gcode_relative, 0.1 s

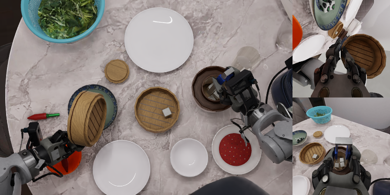R 382 -299 168, 94 12 -30, 13 -99 1, 41. L 419 119 151, 12 -90 -41, 56 -28 78, 5. Camera 225 19 1153, 20 -10 -98, -46 -89 0

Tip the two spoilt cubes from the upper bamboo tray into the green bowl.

T1 G91 G1 X-0.4 Y9.9 Z24.4 A-0.7 B-0.2 C2.0 S38.6
T2 G91 G1 X0.0 Y0.0 Z0.0 A0.0 B0.0 C0.0 S0.0
